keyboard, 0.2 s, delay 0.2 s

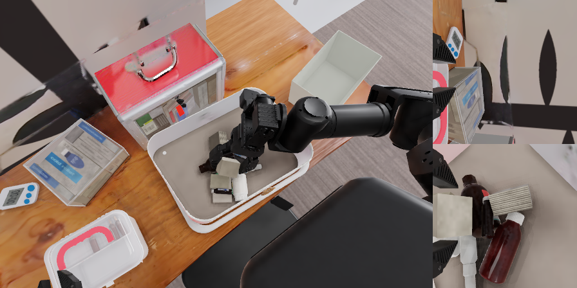R 32 718 184, -32 92 -23, 95 30 -11, 77. L -362 624 -100, -51 14 85, 86 0 51, 34. Camera 821, 0 94 34, 100 0 0

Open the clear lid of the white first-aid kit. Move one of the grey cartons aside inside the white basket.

R> x5 L> a4 f8 w5 x1
